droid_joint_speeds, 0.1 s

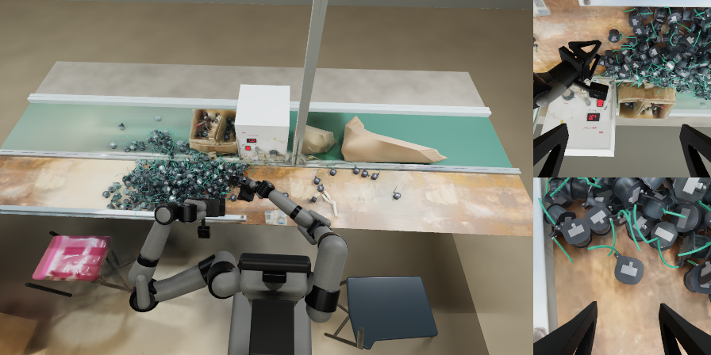R joints -28 0 -49 -87 -9 52 -45, 465 183 83, 9 58 -81, 99 -16 0, 49. L joints 49 80 111 -138 23 -67 -92, 278 257 347, 56 0 -83, -2 100 -1, 89. Camera -178 6 1326, 51 4 -86, 6 -100 -1

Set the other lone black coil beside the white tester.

[0.02, -0.05, 0.00, 0.08, -0.02, -0.04, 0.01, 0.44, 0.00, 0.00, 0.00, 0.00, 0.00, 0.00, 0.00, 0.01]
